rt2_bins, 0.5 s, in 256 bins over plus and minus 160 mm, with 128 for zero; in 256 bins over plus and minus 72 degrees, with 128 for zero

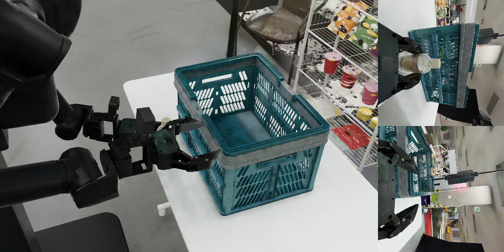R 385 -196 296, 100 6 -5, 6 -100 -8, 94. L 347 105 62, 91 -40 -10, -40 -92 0, 50. Camera 66 -900 960, 25 73 -63, 94 -33 -1

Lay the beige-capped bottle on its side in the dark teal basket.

0 128 128 128 128 128 128 0 122 127 175 130 130 128 167
